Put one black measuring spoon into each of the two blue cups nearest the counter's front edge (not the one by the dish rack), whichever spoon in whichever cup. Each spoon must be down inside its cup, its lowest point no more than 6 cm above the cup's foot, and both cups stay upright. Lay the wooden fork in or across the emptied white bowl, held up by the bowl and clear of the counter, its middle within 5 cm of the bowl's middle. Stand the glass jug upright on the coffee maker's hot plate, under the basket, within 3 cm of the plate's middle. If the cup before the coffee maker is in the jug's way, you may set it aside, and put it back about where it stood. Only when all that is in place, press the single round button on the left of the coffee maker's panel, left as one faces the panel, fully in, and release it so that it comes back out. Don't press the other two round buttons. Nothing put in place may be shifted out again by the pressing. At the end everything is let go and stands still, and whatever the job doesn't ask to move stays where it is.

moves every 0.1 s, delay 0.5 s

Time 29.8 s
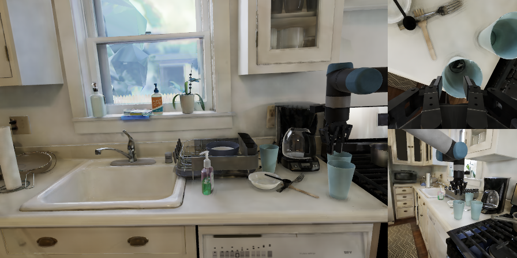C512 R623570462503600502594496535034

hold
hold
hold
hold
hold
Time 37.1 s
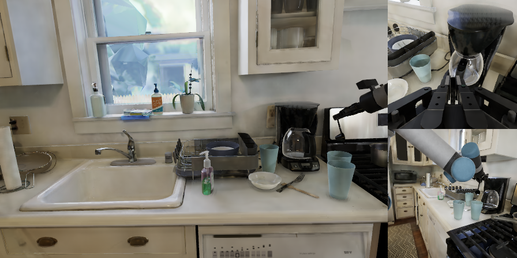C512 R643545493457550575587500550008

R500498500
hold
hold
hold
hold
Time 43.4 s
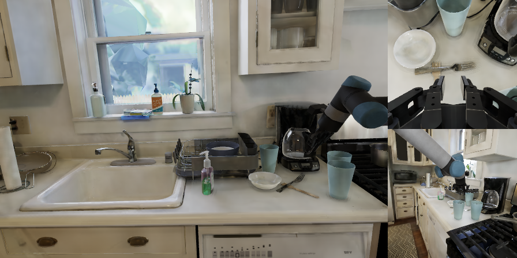C512 R609583478476591534584502554026

R496517494496499497500
R498510497
R499506498
R499504498
R500502499
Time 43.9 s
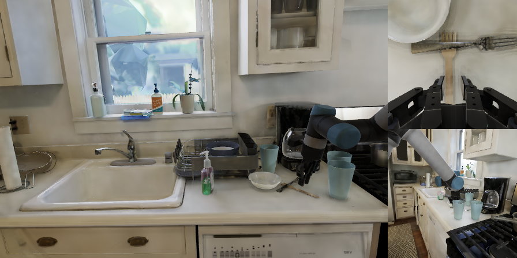C512 R602608471490598515582500557026

hold
hold
hold
hold
R500500500
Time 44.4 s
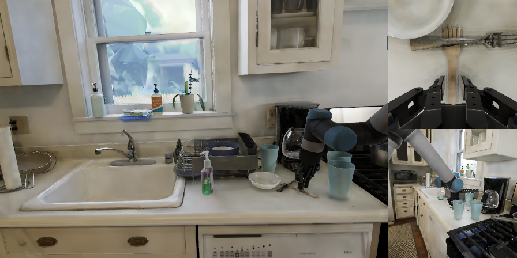C512 R602610471491599512582500558026

R500501501
R500502501
R500503500
R500504500
R500505500
R500505499
R500506499
R500506499
R500505499
R500505499
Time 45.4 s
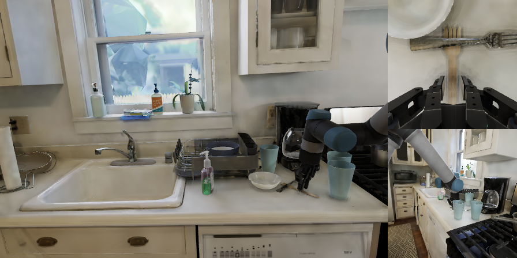C512 R602611471491599513582500558026

R500505499
R500505498
R500505498
R500504498
R500504498
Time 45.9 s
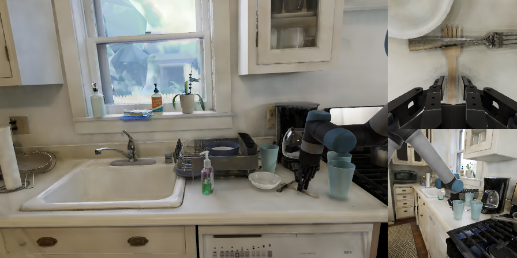C512 R602612471491599513582500558026

R500503499
R500503499
R500502499
hold
hold
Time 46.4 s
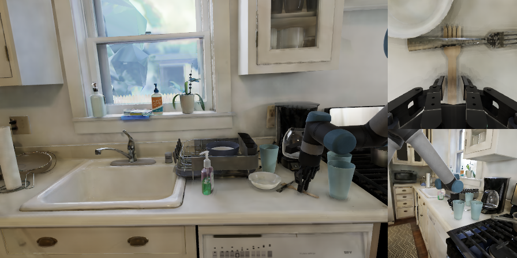C512 R602613471491599513582500558026

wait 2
R500500499500500500474
R500500499500500500474
R500500499500500500474
hold
R500499499500500500483
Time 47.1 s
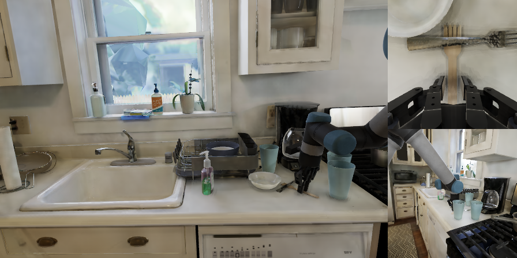C512 R602613471491599513582500558026

R500498499500500500487
R502491496493500495487
R504484493486500490487
R506477492480500486490
R507472491476499483490
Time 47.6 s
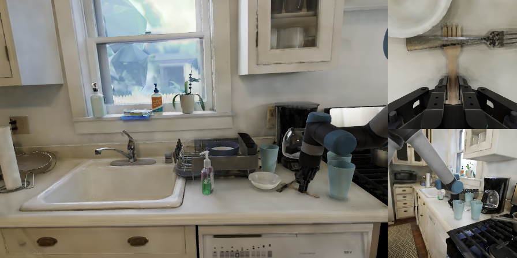C512 R602613471491599513582500558013

R506471492474499481490
R506470493473499480490
R507465491479499484490
R509460489486500489490
R506456490495495496490
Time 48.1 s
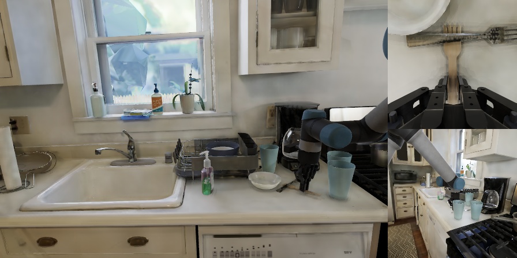C512 R603610469499600501582500557013

R503455492501490502490
R495458500506484507490
R488461506508480511490
R482466512510477513490
R479470516511476514490
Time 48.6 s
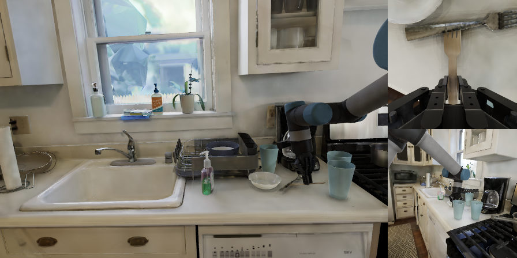C512 R605600466514597478581501558013

R479475516510478513490
R481478515509480511490
R486484511507486508490
R491488507505491505490
R495491504503495503490
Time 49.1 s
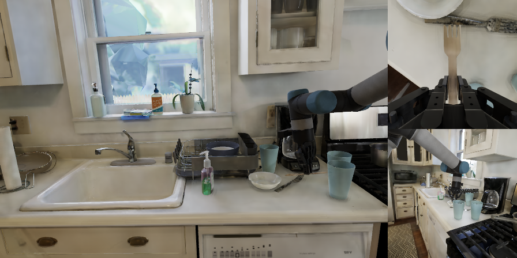C512 R602591467508599487570504572013

R498493502502497501490
R500494501
R500495501
R500496500
R500498500
